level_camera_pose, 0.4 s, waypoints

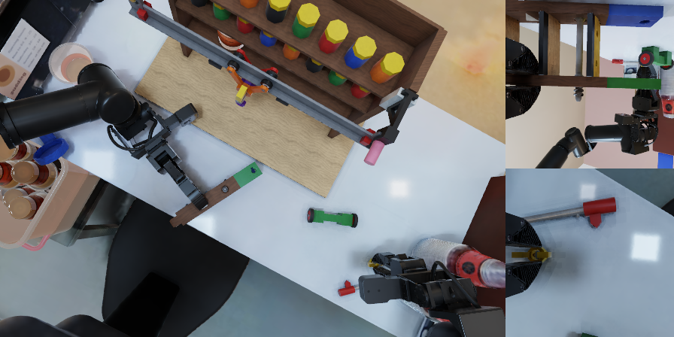R 393 811 -172, -1 100 -1, -9 1 100, 16. L -50 754 -14, 64 -1 -77, -1 -100 1, 12. Camera 840, 9 99 9, 100 -9 0
R598703207499600499491501600016 L488688247564499423499400501012

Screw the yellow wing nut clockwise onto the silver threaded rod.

R598703207499600500491500600000 L488688247564499423499400501000
